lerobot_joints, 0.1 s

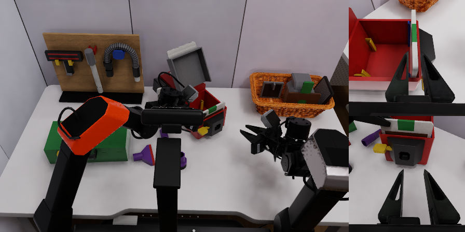R joints -4 86 -13 -51 47 -19, 292 -234 111, 71 67 -21, 69 -73 2, 27. L joints -47 120 -74 -25 -4 2, 357 -90 118, 55 -75 -37, -80 -59 0, 15. Camera -385 -19 859, 70 2 -71, 3 -100 0
{"right_j1.pos": -3.6, "right_j2.pos": 85.5, "right_j3.pos": -13.3, "right_j4.pos": -50.8, "right_j5.pos": 46.6, "right_j6.pos": -19.3, "right_grip.pos": 29, "left_j1.pos": -47.1, "left_j2.pos": 119.6, "left_j3.pos": -74.2, "left_j4.pos": -25.2, "left_j5.pos": -4.0, "left_j6.pos": 2.5, "left_grip.pos": 17}

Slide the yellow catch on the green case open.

{"right_j1.pos": -3.6, "right_j2.pos": 85.5, "right_j3.pos": -13.3, "right_j4.pos": -50.8, "right_j5.pos": 46.6, "right_j6.pos": -19.3, "right_grip.pos": 30, "left_j1.pos": -47.1, "left_j2.pos": 119.7, "left_j3.pos": -73.9, "left_j4.pos": -25.5, "left_j5.pos": -4.0, "left_j6.pos": 2.5, "left_grip.pos": 28}
